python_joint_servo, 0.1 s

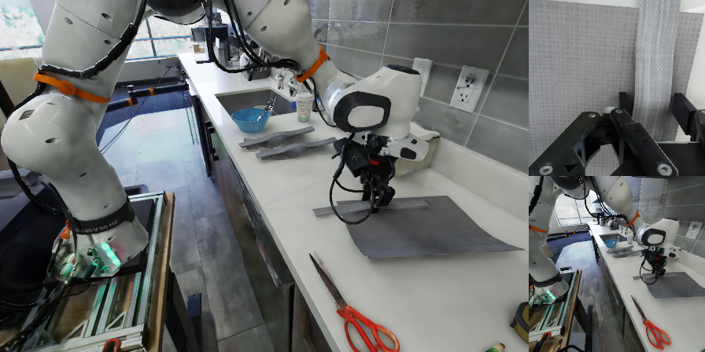R joints 6 36 -13 -101 11 137 -5, 657 -66 17, 0 0 -100, 15 99 0, 48. Camera 275 -537 475, 16 82 -55, 97 -22 -4
arm.servo_j([0.099, 0.624, -0.222, -1.769, 0.187, 2.389, -0.083])
arm.gripper.move(0.048)

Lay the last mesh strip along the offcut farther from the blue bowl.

arm.servo_j([0.101, 0.619, -0.221, -1.773, 0.187, 2.387, -0.082])
arm.gripper.move(0.044)
